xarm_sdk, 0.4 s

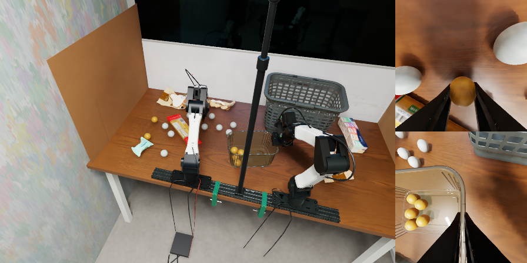R 282 -136 122, 47 25 -85, 27 -95 -13, 7. L 482 317 24, 12 3 -99, -11 -99 -4, 34. Camera -691 41 1022, 71 18 -68, 25 -97 0
right.set_servo_cartesian([282.1, -135.9, 122.0, -171.2, -31.1, 11.4])
right.set_gripper_position(61)
left.set_servo_cartesian([482.0, 316.5, 23.9, -177.7, -6.7, -6.7])
left.set_gripper_position(296)

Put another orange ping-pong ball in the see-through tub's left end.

right.set_servo_cartesian([280.5, -137.1, 119.1, -171.4, -30.2, 11.5])
right.set_gripper_position(0)
left.set_servo_cartesian([463.1, 297.1, 69.2, -177.9, -6.4, -6.5])
left.set_gripper_position(235)
